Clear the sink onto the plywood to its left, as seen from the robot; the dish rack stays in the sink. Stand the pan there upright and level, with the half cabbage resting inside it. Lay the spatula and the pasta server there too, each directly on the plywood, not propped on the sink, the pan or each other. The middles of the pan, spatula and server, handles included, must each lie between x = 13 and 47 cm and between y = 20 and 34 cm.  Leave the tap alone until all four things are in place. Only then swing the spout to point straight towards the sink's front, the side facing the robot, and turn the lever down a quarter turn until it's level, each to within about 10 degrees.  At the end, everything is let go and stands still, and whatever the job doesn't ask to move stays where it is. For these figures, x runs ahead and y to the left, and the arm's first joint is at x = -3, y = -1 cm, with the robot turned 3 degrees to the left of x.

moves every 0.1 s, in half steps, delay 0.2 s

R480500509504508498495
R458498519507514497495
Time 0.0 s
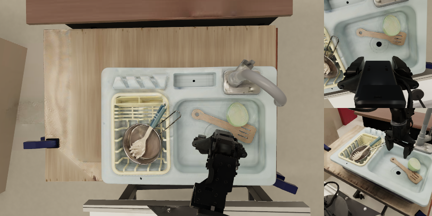C594 R518665223507600504402506520056

R441500527508512495492
R436498529509514494494
R435500530509514494491
R434498532510514492494
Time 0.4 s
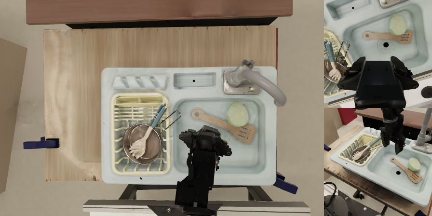C594 R508666226511599506407508535047

R434498532509514494491
R438498528508512495493
R458498519505506496500
R465498516505504496494
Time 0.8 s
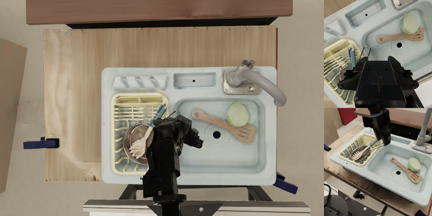C594 R496666232518598511413510548036

R470498515504508498494
R469498512504506498500
R476498509502504497500
R479498508501502498500
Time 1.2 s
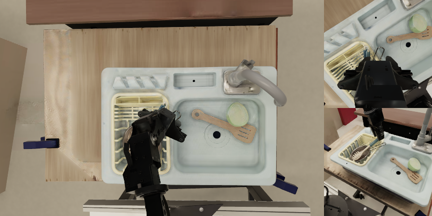C594 R491666235521597514416510553030

R485498505
R488498504501502498500
R487496506501504498500
R484498504500504500500
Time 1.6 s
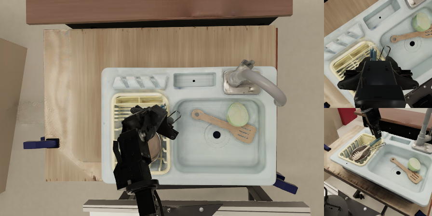C594 R488666236522596514417511555030

R485496505501504498500
R492498502
R493498500
hold
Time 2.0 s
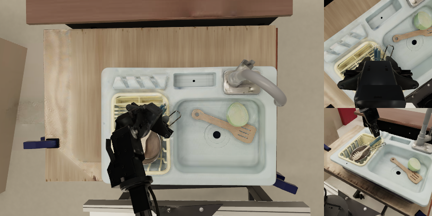C594 R486666237523596514419511557030

hold
hold
hold
hold
hold
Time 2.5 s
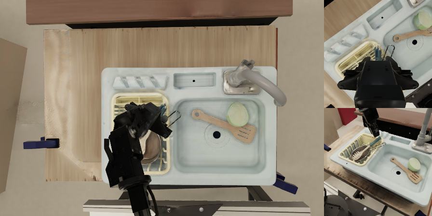C594 R485666237524596514419511557030

hold
R509520501
R518538504
R521548504
R519552500
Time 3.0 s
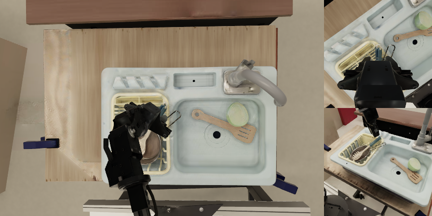C594 R485668238523596516418510556030

R518540501
R514528499
R510516499499502502471
R508508498499502502471
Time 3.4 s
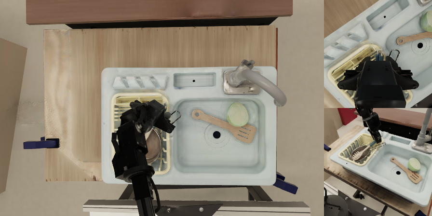C594 R487675239523596515417511555030

R505504499500500500484
R505506499500500500487
R505504499500500500487
R505504499500500500487
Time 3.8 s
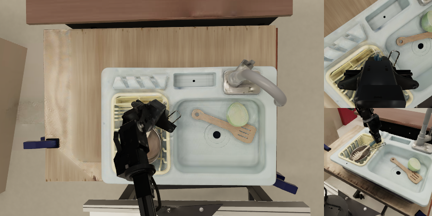C594 R487676239523596515418511556014

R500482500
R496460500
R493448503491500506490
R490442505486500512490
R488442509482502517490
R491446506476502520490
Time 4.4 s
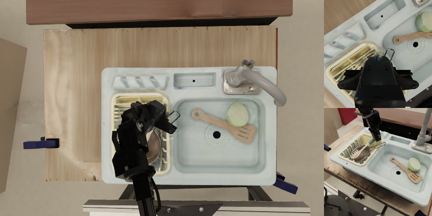C594 R487669238522597507417514554014

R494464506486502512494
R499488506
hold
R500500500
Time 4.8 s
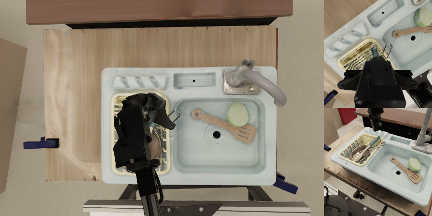C594 R486662238514599498417513554000

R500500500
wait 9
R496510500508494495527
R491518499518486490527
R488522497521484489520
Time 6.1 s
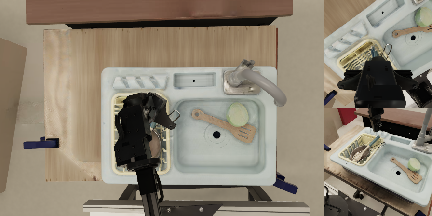C594 R486663239514599499417512554007

R487520494519482488500
R490522497516486489500
R495524497514488492500
R501526498508494495500
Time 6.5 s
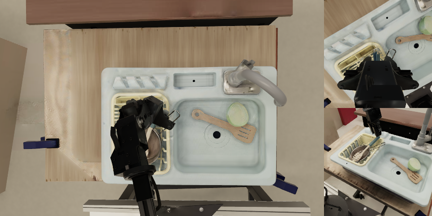C594 R486668239520597512413512548027

R505526499
R503518502
R505518499
R507518500
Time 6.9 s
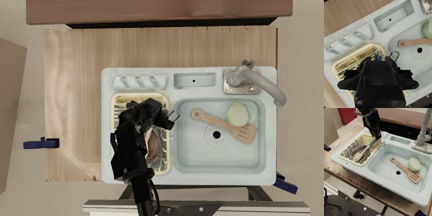C594 R486672240520597516412511546027

R507518500
R504518500
R503510499
R505510499
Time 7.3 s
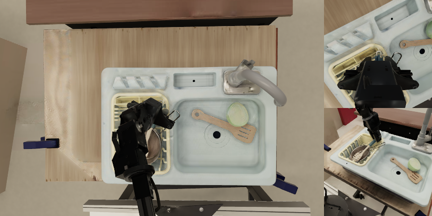C594 R486675240520596517411511544027

R509510501
R506508501501498498473
R505506499499498497473
R503502499501500498486
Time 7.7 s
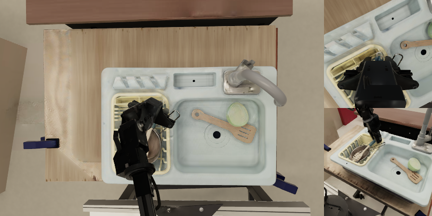C594 R486676240520597517411511545015

R503502499501498498487
R503504499501498498487
R504504498501498498487
hold
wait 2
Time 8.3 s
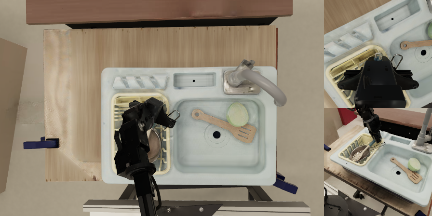C594 R486676240520596517411510544014

hold
hold
hold
R501480498
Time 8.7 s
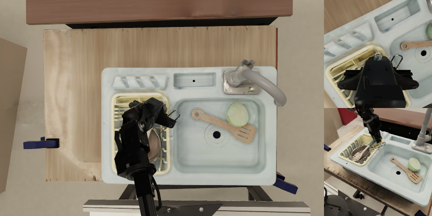C594 R486676240520596518411510544014

R500460500498502499490
R497450501491502504490
R492444505484502511490
R488442512480504518490
R487444511477504519490
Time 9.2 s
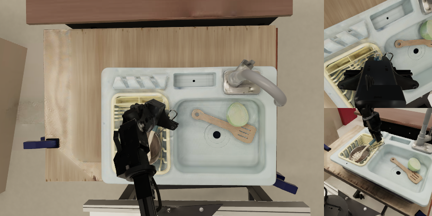C594 R488671238522597509410516542014

R489464510488502512490
R490486508499502506490
R491492504
R491492504
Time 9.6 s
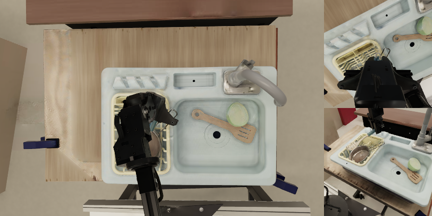C594 R487664239516599499410515542014

R491490504
R492490505
R495494501
R495496501
hold
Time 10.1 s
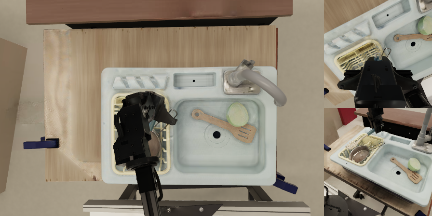C594 R486663239515599499410514542014

hold
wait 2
R480500514500510504490
R465502530499520506490
R453508542499528506490
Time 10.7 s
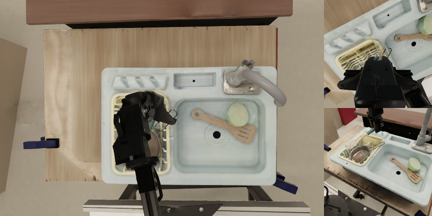C594 R485663240513599499412512545014

R450510544498530508490
R443510543498528508490
R443508543498528508490
R442508542498528508490
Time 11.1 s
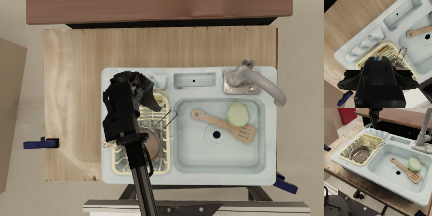C594 R476663249507600496424508564014

R442508545499528509490
R444512546499530509490
R445516544498530508490
R447522540499528506490
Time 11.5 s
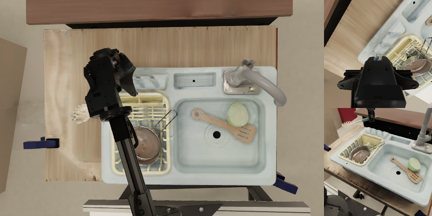C594 R464664259499600495440503580014

R446528539499528506490
R450540535498530508490
R451548534498528508490
R463558527498530508490
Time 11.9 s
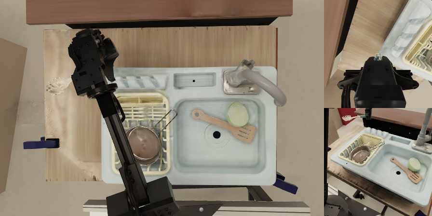C594 R453668267492600496459501591014

R467566520499530509490
R473568517499530509490
R478570513498530508490
R479568511499528506490
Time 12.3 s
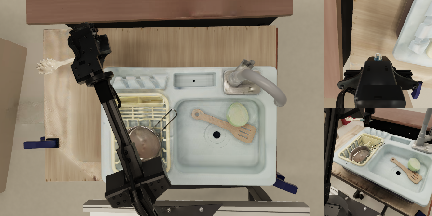C594 R447680272486599496481501598014

R484560507499524506490
R486546503499518506490
R493538500499510502490
R492538498
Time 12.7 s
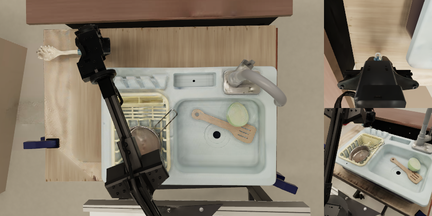C594 R443689275480598500498500600014

R494534499499502502490
R495528497
R495522497
R499522497
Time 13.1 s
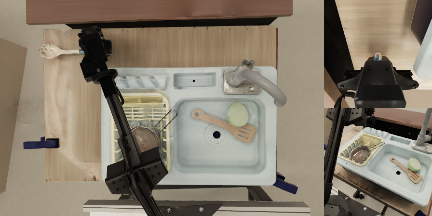C594 R442694276479598500500500600014

R499524497
R498524496
R498524496
R498516496498502499519
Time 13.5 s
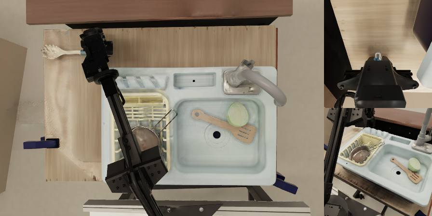C594 R442697276479598500500500600014

R498510496498500499519
R499508497500500500515
R499508497
R499508497
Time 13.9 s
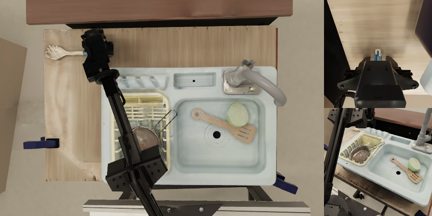C594 R442698276479598500501500600031

R498508496
R498506499
R499506497
R499504497
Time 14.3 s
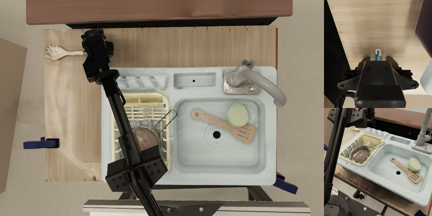C594 R442698276479598501501500600031

R499504497
R498504499
R499504497
hold
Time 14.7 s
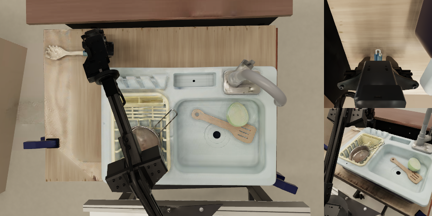C594 R442698276479598501501499600031

R503474499
R507448497
R510410487501492491500
R513380482503486483500
R516368477506482478500
R515370472505480477500
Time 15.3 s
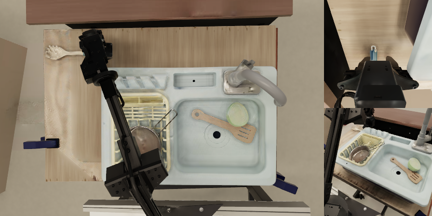C594 R444688272484599497497503600031

R521390466505482480500
R522410464505484484500
R529436452504486486500
R534462444503488483500
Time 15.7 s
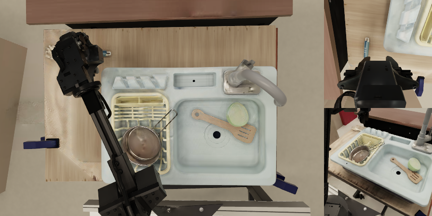C594 R447670265498600496485503599031

R536482440503488483500
R533490443504488486500
R534498441504488486500
R534500441504486486500
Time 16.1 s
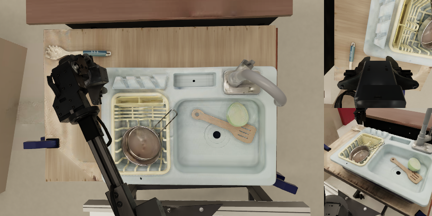C594 R454669252509599495478507597031

R533500443504486486500
R531500449506488487500
R520494470505492491500
R517494475504494493500
